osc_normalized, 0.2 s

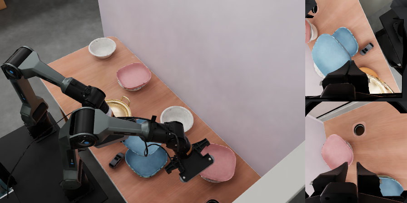R 346 -369 120, 30 -15 -94, -94 9 -31, 25. L 206 -137 120, 24 -24 -94, -85 42 -32, 3. Camera -38 -667 1086, 36 49 -79, 81 -59 0

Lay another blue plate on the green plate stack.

[0.000, 0.000, 0.000, 0.000, 0.000, 0.000, 0.49, -0.012, -0.041, -0.057, 0.020, -0.005, -0.053, 1.00]
